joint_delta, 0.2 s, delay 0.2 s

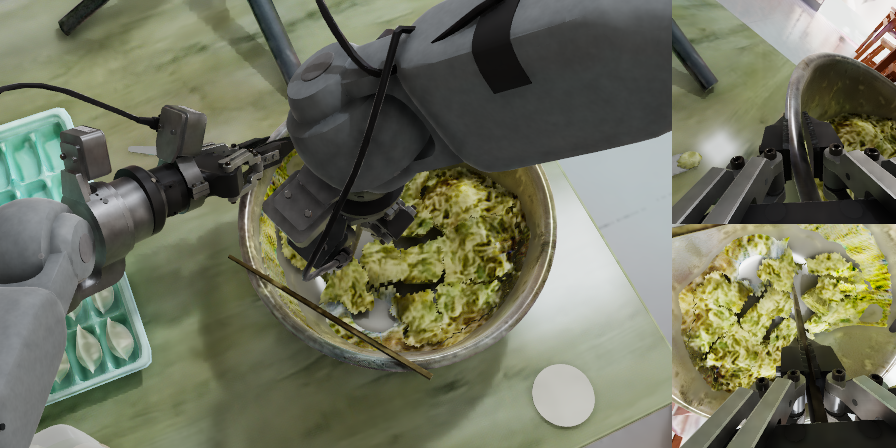R joints -135 -76 73 92 34 -31 -41, 497 -74 172, 21 -11 -97, 83 54 12, 6. L joints 20 -68 29 -48 -61 16 39, 628 -25 110, 35 -84 -41, -66 -53 53, 11. Camera 114 59 1065, 39 -11 -91, -26 -97 0

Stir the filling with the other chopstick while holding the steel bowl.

R514522487531509497479494 L500500500500500500500489
